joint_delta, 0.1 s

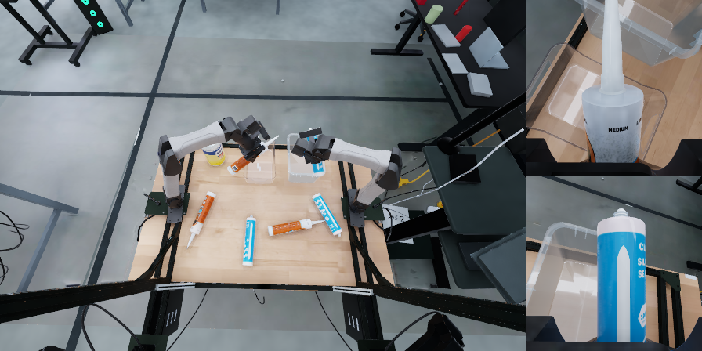R joints -18 95 84 -74 42 52, 194 -229 201, 65 -19 -73, 10 -94 33, 43. L joints 24 111 107 -61 7 0, 192 83 190, 10 -42 -90, -89 -44 11, 43. Camera -291 23 1052, 41 0 -91, 2 -100 2

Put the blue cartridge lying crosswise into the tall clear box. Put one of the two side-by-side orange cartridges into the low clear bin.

R478539537474638631489 L534538520631500190489
